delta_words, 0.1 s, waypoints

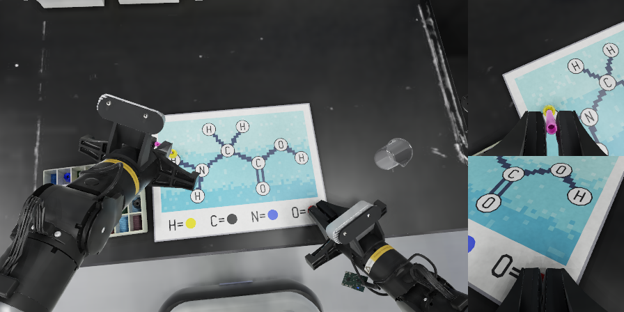R 178 614 71, -46 62 64, 81 0 59, 0. L -97 499 153, 20 79 58, 94 1 -33, 6. Camera 632, 4 96 27, 100 -4 0

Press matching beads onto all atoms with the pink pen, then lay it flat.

R right 2 down 5 near 3 tipnear 1 tipright 1 L left 2 down 18 near 5 tipnear 2 close 6
